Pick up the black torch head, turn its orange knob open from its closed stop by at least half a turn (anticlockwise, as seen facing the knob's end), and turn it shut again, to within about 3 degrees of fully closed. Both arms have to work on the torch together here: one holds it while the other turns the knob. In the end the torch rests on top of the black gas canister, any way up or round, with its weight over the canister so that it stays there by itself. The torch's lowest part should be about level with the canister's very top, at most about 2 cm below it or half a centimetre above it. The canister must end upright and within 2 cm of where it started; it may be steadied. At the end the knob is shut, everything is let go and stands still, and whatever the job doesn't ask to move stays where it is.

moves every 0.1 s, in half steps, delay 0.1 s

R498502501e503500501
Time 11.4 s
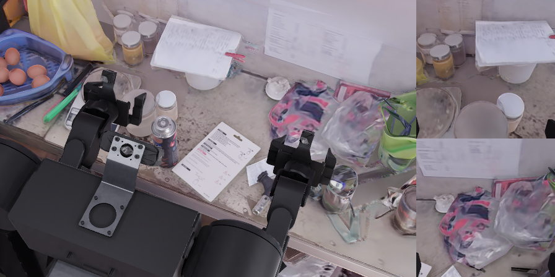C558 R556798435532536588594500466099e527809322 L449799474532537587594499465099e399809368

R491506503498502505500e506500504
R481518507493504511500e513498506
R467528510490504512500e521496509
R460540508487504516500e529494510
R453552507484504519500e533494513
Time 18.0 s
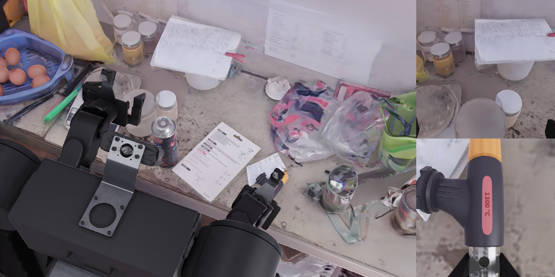C558 R534846420524585547584506446020e544803328 L450794472533536587593501464097e397808368

R514396533492444462490 L515458477537522520492
R513392534495440457490 L516466468541524523500
R501396532497436456490 L518478463540524526494
R502398529500438455490 L529476464541526523500
R503400531505438456490 L534478464541526523494
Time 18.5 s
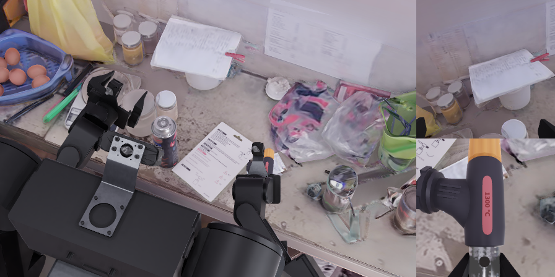C558 R534827425526582551595470499020e566791337 L455784467546509588582534454086e388806368

R504400533509438456490 L535484463539526524500
R504404533514438456490 L541488461539526524494
R502406533517438455490 L541494461539526524500
R502408535523438457490 L544500464539526524493
R499408537526438460490 L544506469537526525495
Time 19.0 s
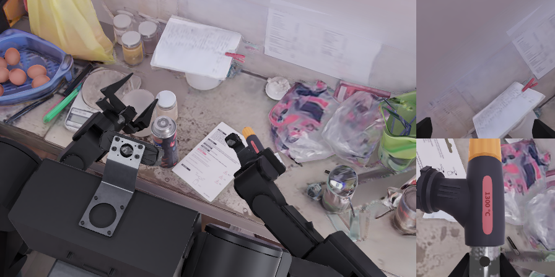C558 R533806433517565574560434545020e583772344 L467777456567485572560569459075e379802372

R502412535528438462490 L546510474537524525494
R499414537532438465490 L548504480541524525500
R501418536534440466490 L552500485541524523494
R499422539538440469490 L548502486541524523500
R503426542540442475490 L549506488539524524494
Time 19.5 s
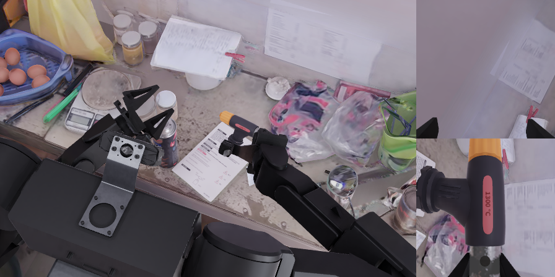C558 R528790441485542589513411544020e591757346 L478776450583477551539589478067e377800381

R508434544538444477490 L548506493541524525500
R520446548538452482490 L544504498538522522494
R523452549536456487490 L539506502536518521500
R521462545532462488490 L534506505530516519495
R521466545529468491490 L528506507525516516500
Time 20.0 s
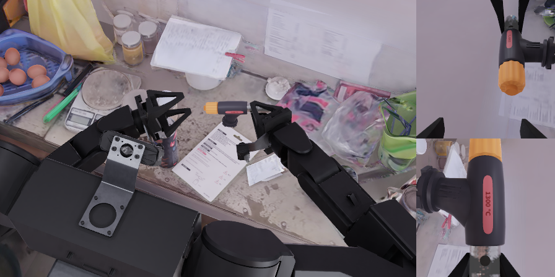C558 R525776448443517581487401511020e594750348 L490776447594479526521598504058e378797395

R512468543524472495490 L521506509525512514500
R507470542523476498490 L517506511520510514500
R511480530514488497490 L510508509510506509500
R517492522505502496490 L502506510504500505500
R512488510 L496510508
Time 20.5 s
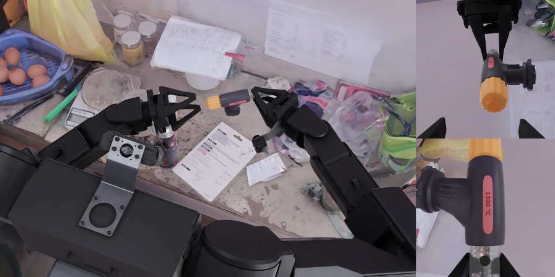C558 R525773454429508570486401497020e593750353 L494775447597482516515597516057e380794403

R509486507 L498510505
R509486507 L498510505
R509486507 L498510505
R509486507 L498506505
R506492504
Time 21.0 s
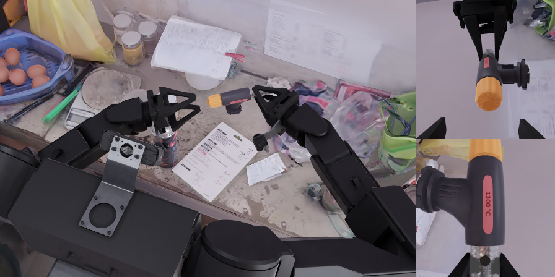C558 R525772454429507570486401496020e593750353 L494776448597484516514598516057e380794403

R503496503
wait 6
L515500501500500500495
L531498503500500500495
L540494504499502498492
L541490502499502496494
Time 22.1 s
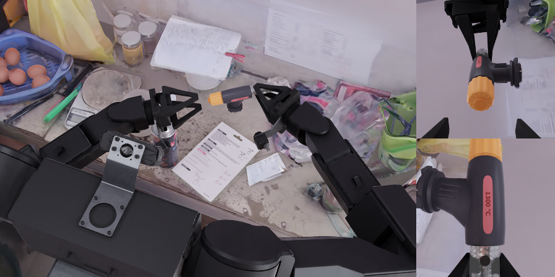C558 R525771455429507570485401495020e593749354 L496776450597485517512598518050e381794405

L540492498
L531494497
L526494497
L526494497
L526492497
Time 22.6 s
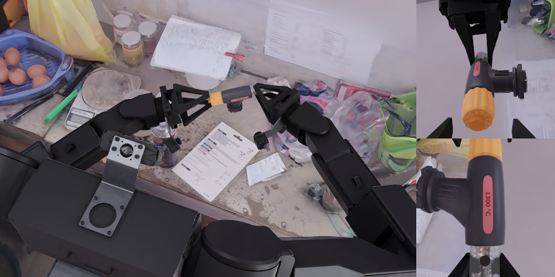C558 R525771455429507570485401495020e593749354 L501776450598485516512598518046e386794408

L526492497
L526492495
L521494494
L517492494497502497495
L512494493497502497495
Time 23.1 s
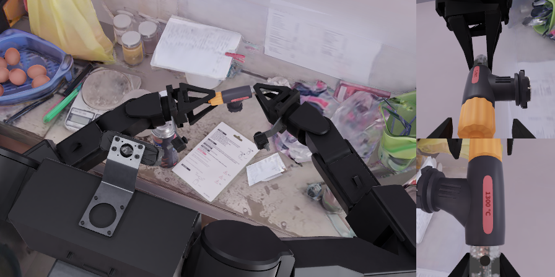C558 R525771455429507570485401495020e593749354 L504776451598485516512598518044e389795409

L511492494499502496490
L511492494499500496490
L511494494499500496490
L510494492499502496490
L504498494499502498490
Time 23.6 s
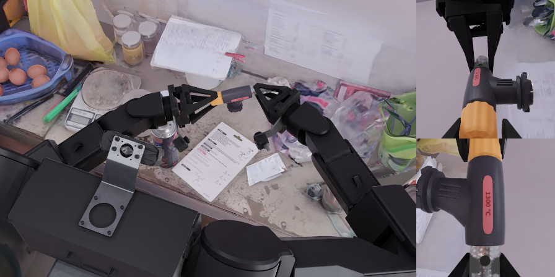C558 R525771455429507570485401495020e593749354 L505775450597484516513598517026e390795409

L501500497500500500490
L501500497500500500490
L501500497500500500495
L501500497500500500495
L501500497500500500495
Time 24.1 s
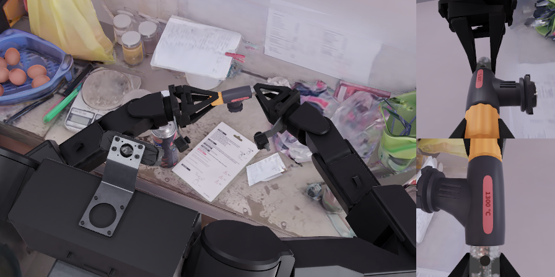C558 R526771455429507571485401495020e593749354 L505775450597484516513598518022e391796408

L501500497500500500505
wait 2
L501500497464506494500
L501500497425512487500
L498494501408514483500
L495496498399514480500
L493496498399514482500
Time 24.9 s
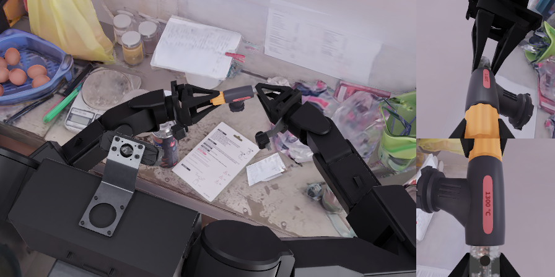C558 R526772455430508571485401495020e593749354 L506775451598485516521585451022e395798405

L494496500397514481500
L495498504397514481500
L496502506395514482500
L496504506395514482500
R500504500 L496506506395514482500
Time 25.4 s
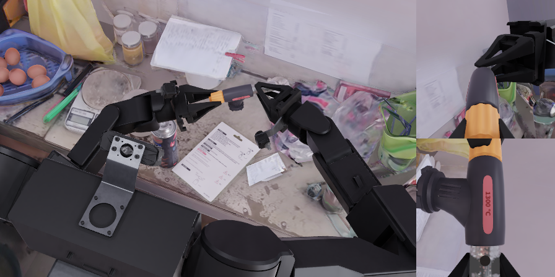C558 R526770455430506571485401494020e593749354 L506774450598486515515499401022e404804396

R499506498 L497508503396512483500
R501506497 L499508503394514484500
R499504498 L497504499395514482500
L495500498398514483500
L492498496397514481500
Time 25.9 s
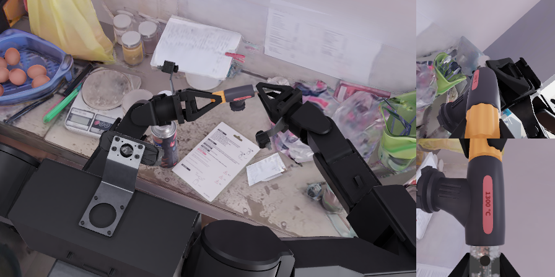C558 R527772455431508572484401496020e593749353 L507775450598485514495414449022e413808387

L491498499397512481500e527506471
L491496499413510483500e518502485
R497500497 L489498500433510491500
L492496501464504494500
R498496501 L493492505492498496500
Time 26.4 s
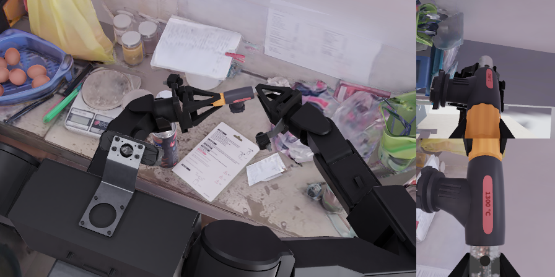C558 R527772455430508571484401496020e593749353 L507776450598485515482403518022e420809382

R498496501 L491498505
R498496501 L493498505
R498496501 L494498502
R498496501 L494498502
L495498504
L495498504
L495500504
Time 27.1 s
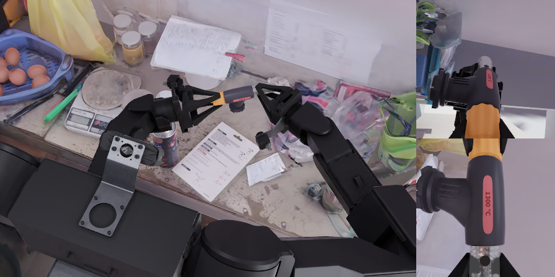C558 R526772455430508571485401495020e593749353 L506775450598484515482403518022e419809382

L497502503
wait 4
L498500501539494507500
L498500501578488514500
R501510497 L500512496595488520500
R503516497 L498520494603486524500e431488543
R504516499 L500520496600486522500e440486546
R503510501 L499518498603486524500
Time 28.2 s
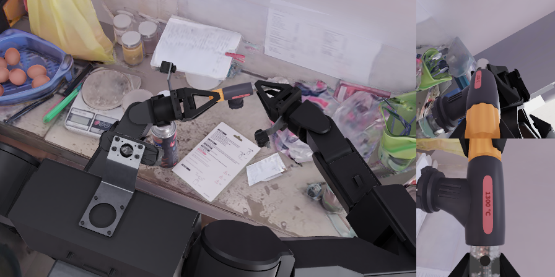C558 R526770455429506570486401494020e593749353 L506774449597483518499425434022e411808387

R503500503 L503510503602486522500
L504506505602486522500
L501504504604486521500
L501500502603488519500
L498496501603488519500
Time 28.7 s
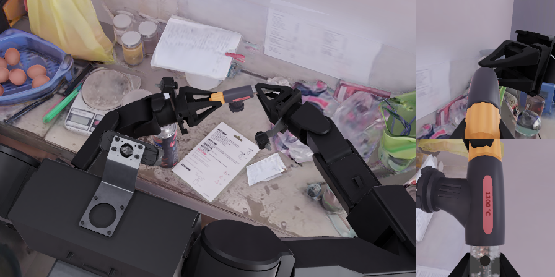C558 R527772455430508571484401496020e593749353 L507776450597483517521526406022e403804396

L495492498606486520500
L496492495608486520500
L497494491606488520500
L498498490601488520500
L498498490598488521500
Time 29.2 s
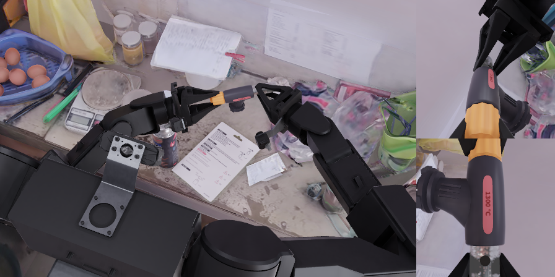C558 R526772455430507571485401495020e593749353 L506775451597483518522591466022e397801402

L499500492577492516500
L499502492556496513500
L500504496540498509500
L500504496526500507500
L502506495520500508500
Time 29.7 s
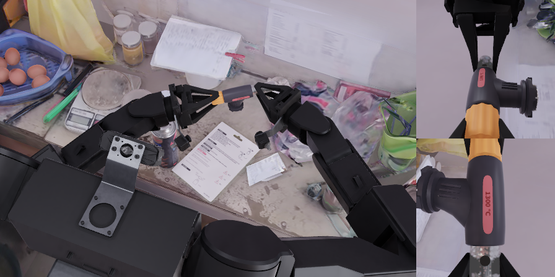C558 R526771455429506571485401494020e593749354 L506774450597483518515598515022e392797406

L502506495515500507500
L500506496510502505500
L500506496505504502500
L500506496e499498503
L500504496
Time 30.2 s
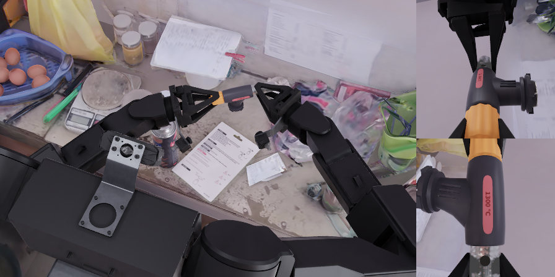C558 R526771455430507571485401495020e593749354 L506774450597483517514597521022e392797407

L500504496
L502506495
L501504497
L501504497
L501504497
L501504497
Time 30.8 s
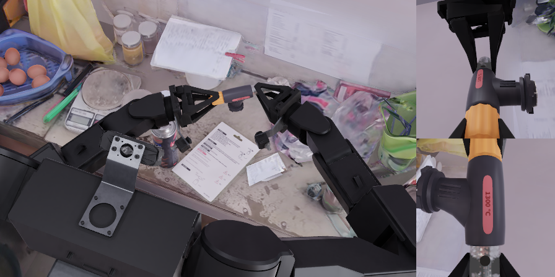C558 R526771455430507571485401495020e593749354 L506774450597483516513597522022e392797407

L501504497
L501502497
L501502497
L501502497
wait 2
L501502497498500501528
L501502497498500501528
L499498503500498500519
L496496508
L496496506
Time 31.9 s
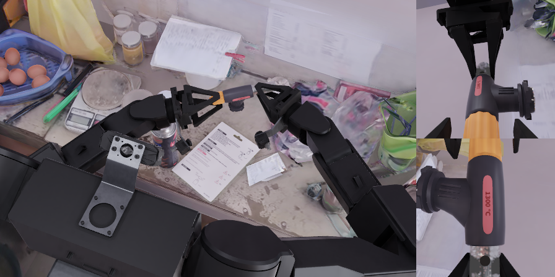C558 R526771455430507571485401495020e593749354 L507775449598484515513597521049e391796407

L498498505
L497498503
L474502499500500500511
L449506495500500500511
L427512493496498501506
L423518488493496505500
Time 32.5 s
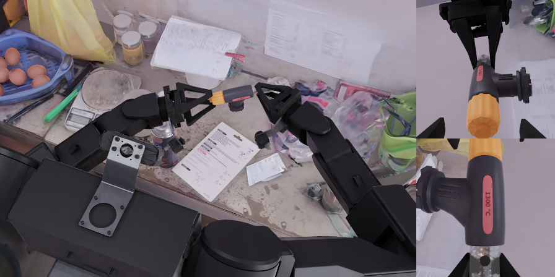C558 R526771455430507571485401495020e593749354 L497777450598486517511597520059e383794404

L431512485495498504500
R481502501 L431506485493498503500
R464504501 L427512489489496506500
R445504501 L423514488490496508500
R447498496501494502490 L452508490493498505500
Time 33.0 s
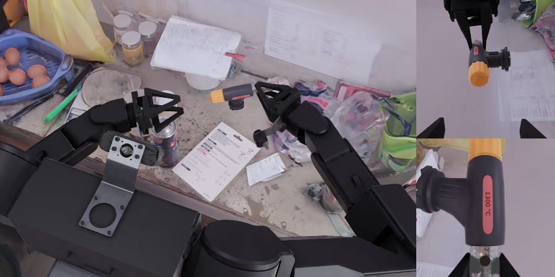C558 R523772457431507572485401496020e592751356 L480781448597492521505599513059e368789397

R437502496501494502490 L454510491493498505500
R427506499 L445512489491498503500
R405506497498494501490 L424524490489496511500
R422502491499490503490 L449518494492498507500
R431502492501492502490 L454512491493498505500
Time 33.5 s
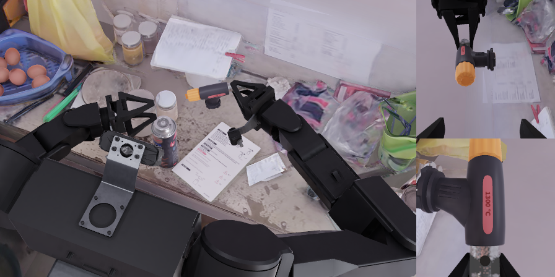C558 R509773457430508571485401497020e588755362 L467785448597499524499600507059e357783392

R432510500 L447520490489496506500
R414514498 L427536489487496511500
R424508492501492502490 L453522494492498507500
R433518491498494501490 L461526498492496507500
R436532494 L456536497488496507500
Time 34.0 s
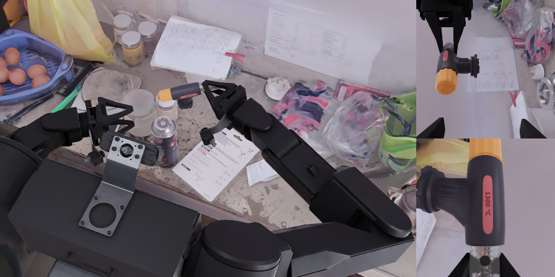C558 R496775459431508572485401496020e582759370 L456789447596505526495600499059e348776387

R425536494 L444550493485496510500
R436530494496494501490 L458542501489494511500
R463536497 L471540502490494508500
R482542503496502500490 L478536499491496505500
R486552503493502498490 L476542498489494506500e490488497
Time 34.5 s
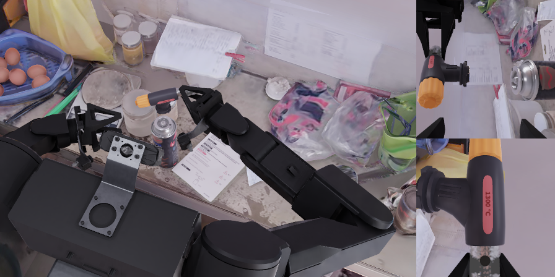C558 R485780459429508570485401496020e576764375 L449796446595513528489599492059e345772385

R478544498 L478538499489496506500e491488499
R485532499 L486528497494500507500
R493532498 L492520496494498502500
R497530499 L496516495
R495526498 L495516493
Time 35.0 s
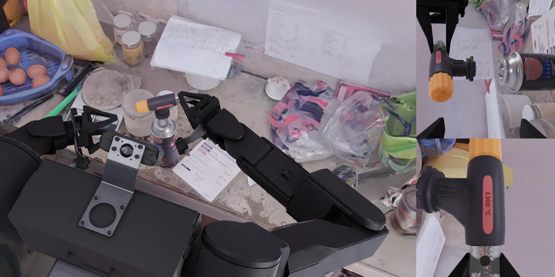C558 R484786459430509570485401497020e574767375 L446799446594515529488599490059e344771384

R492526496 L496514495
R492526496 L496516495
R492528496 L497512497
R492522496 L499508496
R492516496
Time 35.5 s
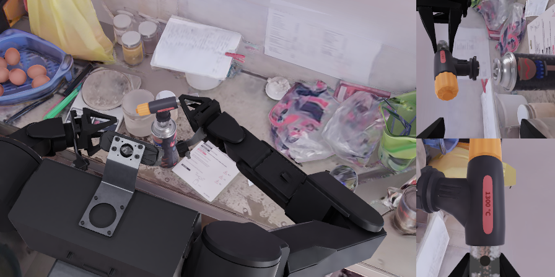C558 R484789459430509571485401498020e573768374 L446801446594516529487598488059e343771384

R492512496
R492512496
R492512496
R492510496
R494508496
R497506499
